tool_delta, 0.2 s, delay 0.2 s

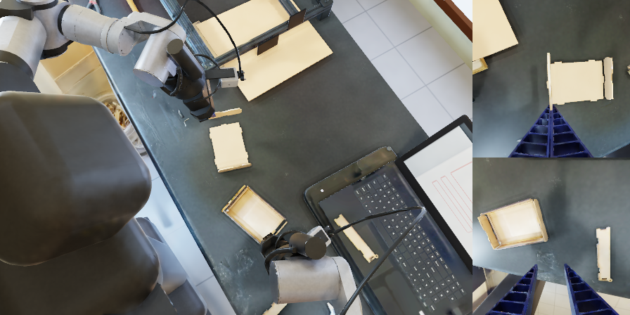R 85 937 44, -8 97 21, 57 22 -80, 40. L -59 958 410, 37 93 -7, 19 -15 -97, 2. Camera 1043, 0 96 29, 100 0 0

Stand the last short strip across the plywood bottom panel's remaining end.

R483549498489496491501 L494497508510500503498
